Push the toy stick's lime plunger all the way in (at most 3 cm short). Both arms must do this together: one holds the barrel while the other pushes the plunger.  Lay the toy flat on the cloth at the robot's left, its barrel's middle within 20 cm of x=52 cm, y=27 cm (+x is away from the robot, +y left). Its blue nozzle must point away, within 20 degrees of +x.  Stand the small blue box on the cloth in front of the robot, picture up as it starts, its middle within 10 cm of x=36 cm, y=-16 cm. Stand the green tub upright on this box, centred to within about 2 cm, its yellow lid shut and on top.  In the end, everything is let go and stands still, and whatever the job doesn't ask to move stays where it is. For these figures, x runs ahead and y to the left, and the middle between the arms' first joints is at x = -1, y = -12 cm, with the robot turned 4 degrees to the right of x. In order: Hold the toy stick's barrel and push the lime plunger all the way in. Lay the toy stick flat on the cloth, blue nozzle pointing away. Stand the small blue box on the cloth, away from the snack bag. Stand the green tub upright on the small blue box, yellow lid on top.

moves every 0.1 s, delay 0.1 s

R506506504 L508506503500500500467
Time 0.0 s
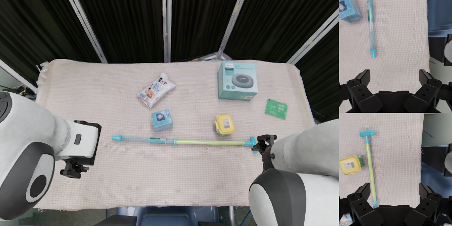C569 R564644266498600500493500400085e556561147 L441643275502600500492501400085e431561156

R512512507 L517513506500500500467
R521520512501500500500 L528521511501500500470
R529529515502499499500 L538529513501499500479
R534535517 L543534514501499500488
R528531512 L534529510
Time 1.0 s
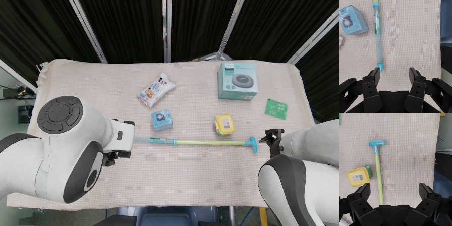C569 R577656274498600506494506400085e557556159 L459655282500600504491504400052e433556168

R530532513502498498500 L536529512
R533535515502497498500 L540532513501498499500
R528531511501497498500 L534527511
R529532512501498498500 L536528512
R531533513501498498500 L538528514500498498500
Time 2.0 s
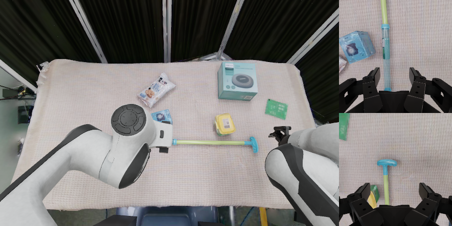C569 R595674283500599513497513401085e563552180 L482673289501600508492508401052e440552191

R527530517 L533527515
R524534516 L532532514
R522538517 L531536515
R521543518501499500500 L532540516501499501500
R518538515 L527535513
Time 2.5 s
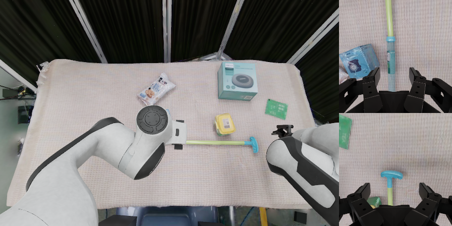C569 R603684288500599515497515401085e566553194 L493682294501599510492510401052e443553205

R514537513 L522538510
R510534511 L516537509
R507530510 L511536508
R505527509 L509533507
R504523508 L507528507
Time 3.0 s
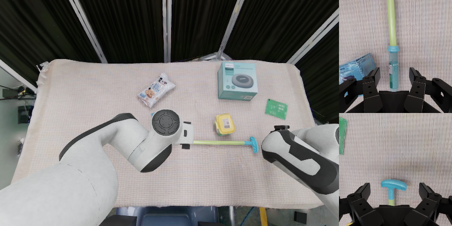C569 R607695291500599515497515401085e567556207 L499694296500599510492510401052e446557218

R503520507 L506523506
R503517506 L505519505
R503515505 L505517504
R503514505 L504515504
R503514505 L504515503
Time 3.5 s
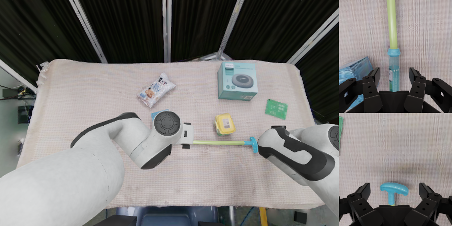C569 R607700292500599515497515401085e568558213 L500701298500600510493510401052e447560225

R503515504 L503515503
R504515504 L503515503
R504513503 L503512503
R505510503 L503509503
R505508502 L503507503
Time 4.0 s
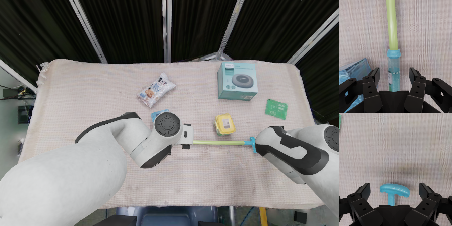C569 R606702293500599515498515401085e568559215 L500704298500600510493510401052e448561228

R505507502 L503505502
R505507502 L503505501
R505507502 L502504501
R504507502 L502504501
R504507502 L501503501
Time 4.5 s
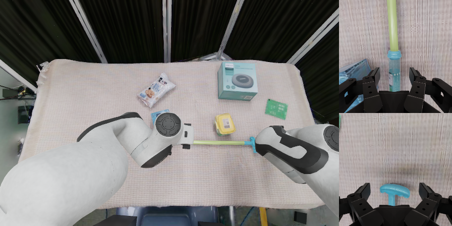C569 R607702293500599515498515401085e568559215 L500704298500600510493510401052e449562229

R504507501 L501503501
R504507501 L501503501
R505507501 L501503501
R505507501 L501503501
R505507501 L501503501
R504507501 L501503500
R504507502 L501502500
R504506501
R503505502
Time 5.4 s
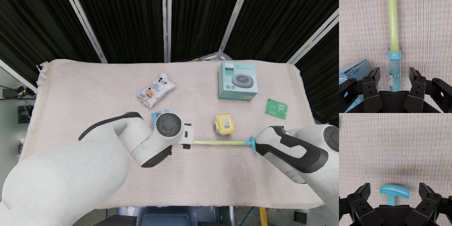C569 R607703293500599515498515401085e568559216 L500705298500599510493510401052e449562229

R503504502
R503504502
R503504501
R502504501
R502504501
R502504501
R502504501
R503504501
R503504501
R502503501
R501502501
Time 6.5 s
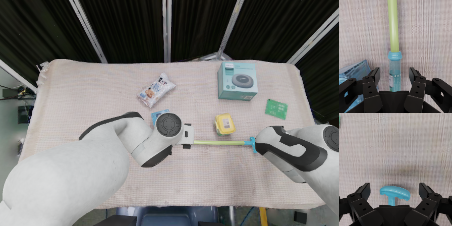C569 R608703293500599515498515401085e568559217 L500705298500599510493510401052e449562230

hold
hold
hold
R501508501500499500460 L500507500
R501516501500499500460 L500514501
R501524502499499500460 L500524502
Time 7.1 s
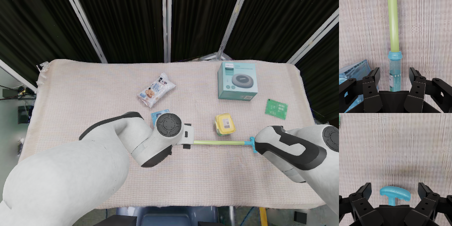C569 R607705293500599516498516401072e569560219 L500706299500599511493511401052e449563231

R501530503499500499460 L501531502
R502527504499500499460 L501529503
R502522505499500500466 L503524503
R502513504500500500475 L503515504499500499460
R502506504500500500484 L503507504500500499460
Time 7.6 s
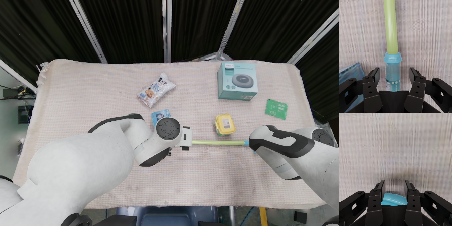C569 R607713294500599514498514401030e570564225 L500714298500599510493510401051e451566235

R502501503501500500494 L502502504500500499460
R501498502 L502500503500500500460
R493498502 L501500502500500500469
R485498501 L501501501500500500475
R471498498 L501500498500500500475
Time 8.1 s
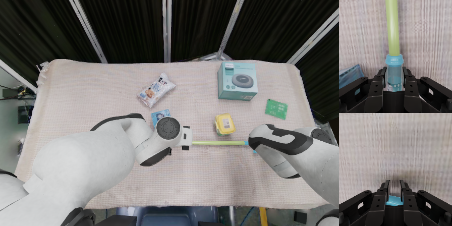C569 R607714295500599515499515401018e570565227 L500715299501599510493510401026e452567237

R459497493 L501500495500500500475
R462497490 L501500495
R456495485 L500499491
R452493481 L500499486
R449491479 L500498483
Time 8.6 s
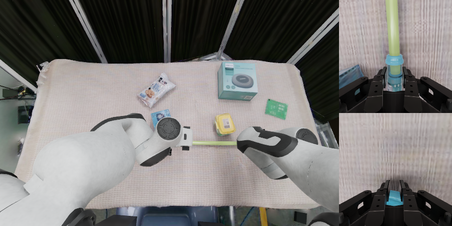C569 R597716295500599515500515401018e567565227 L500715299500599510493510401026e452567236

R445490480 L500498483
R443490483 L500498485
R447490486 L500498487
R446490488 L500498490
R446490490 L500498492
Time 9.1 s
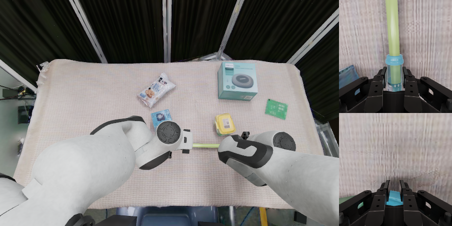C569 R578716292500599515500515401018e560563225 L500715296500599510493510401026e452566235

R451490491 L500498493
R451490491 L500498494
R451490491 L500498494
R454490492 L500498496
R456490493 L500497497
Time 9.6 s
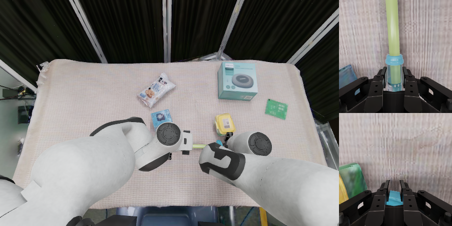C569 R562716291500599514500514401018e553562224 L500715294500599510493510401026e452566235

R461490493 L501498498
R466490494 L501498498
R472491494 L501498498
R477491494 L500498499
R483491494 L500498499
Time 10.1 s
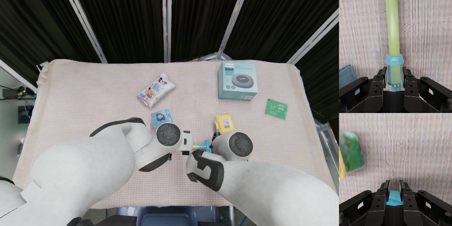C569 R550715291500599515500515401018e547562222 L500715294501599510493510401026e452566234

R486492494 L500498499
R487492494 L500498499
R486492494 L500498499
R486492494
R485493494
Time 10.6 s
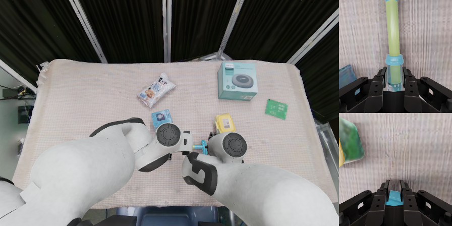C569 R546715291500599515500515401018e545562222 L500715294501599510493510401026e452566234

R487493495
R490493495
R493493495
R495493495
R495493495
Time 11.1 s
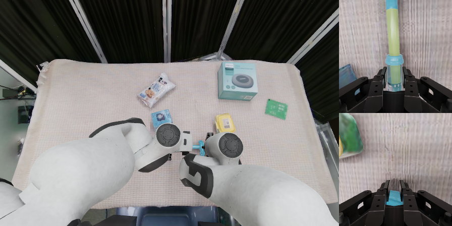C569 R543715291500599515500515401018e544562221 L500714294501599510493510401026e452565234

R495493495
R496494495
R496494495
R497494494
R497494494
R497494494
R497494494
R497494494
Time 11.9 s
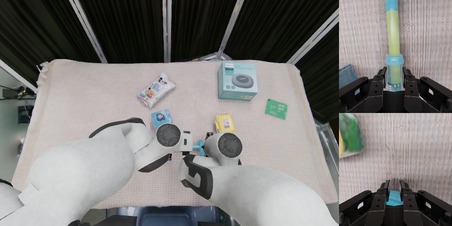C569 R543714291501599515499515401018e544562221 L500714294501599511493511401026e452565234

R497495495
R497496496
R499498497
R500499497
R500500497
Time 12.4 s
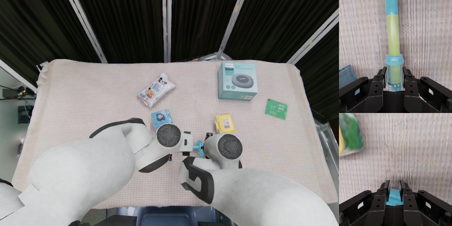C569 R542713290500599516499516401018e544561219 L501714294501599510493510401026e452565234

R501501497
R501501498
R501501498
R501501498
R501501498
R501501498
R501502498
R501502498
R506497498 L496491501
R510493498 L493481500
R513479498 L479466499500504500490
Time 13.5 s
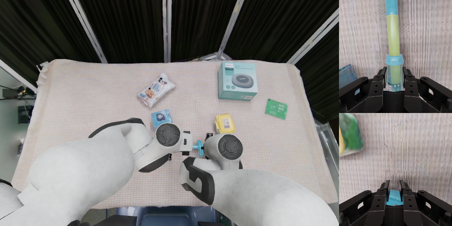C569 R542713290500599516499516401018e545560218 L500714294501599510493510401025e451565233

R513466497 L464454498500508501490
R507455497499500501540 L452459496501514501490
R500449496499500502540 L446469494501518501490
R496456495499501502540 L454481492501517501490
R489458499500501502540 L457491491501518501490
